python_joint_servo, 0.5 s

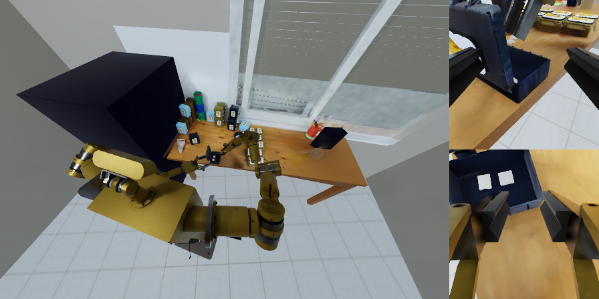R joints -38 74 71 -54 52 88 -61, 546 -75 73, 4 52 -85, 100 -8 0, 33. L joints 65 72 -1 -89 59 54 -99, 425 2 87, 74 -63 -22, -65 -76 0, 80. Camera -88 -302 1031, 57 17 -80, 30 -95 0
right.servo_j([-0.657, 1.297, 1.232, -0.947, 0.915, 1.537, -1.068])
right.gripper.move(0.033)
left.servo_j([1.137, 1.259, -0.023, -1.560, 1.023, 0.939, -1.731])
left.gripper.move(0.080)

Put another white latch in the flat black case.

right.servo_j([-0.631, 1.248, 1.269, -0.883, 0.803, 1.455, -0.880])
right.gripper.move(0.043)
left.gripper.move(0.082)
